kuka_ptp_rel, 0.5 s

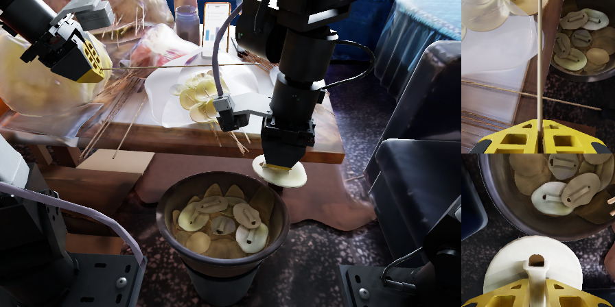R joints 41 89 55 -57 -7 -42, 176 -48 490, -9 10 -99, 99 -11 -10, 8. L joints 22 97 74 -75 34 104, 287 247 563, 10 -56 -82, -98 -18 1, 1. Camera -138 19 798, 73 1 -69, 3 -100 3

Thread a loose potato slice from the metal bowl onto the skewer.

R: PTP_REL {A1 -11.72, A2 2.57, A3 10.62, A4 4.66, A5 5.70, A6 -23.34}
R: GRIP(0.0)
L: GRIP(0.0)
